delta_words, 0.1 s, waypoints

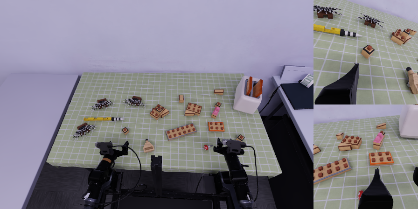R 341 869 364, 8 43 90, 99 3 -11, 58. L -235 904 369, 21 44 87, 96 -27 -10, 100. Camera 1016, -2 82 57, 100 2 0

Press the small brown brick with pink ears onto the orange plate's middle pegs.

R right 5 up 41 away 34 tipnear 12 cw 5 tipleft 4 close 4
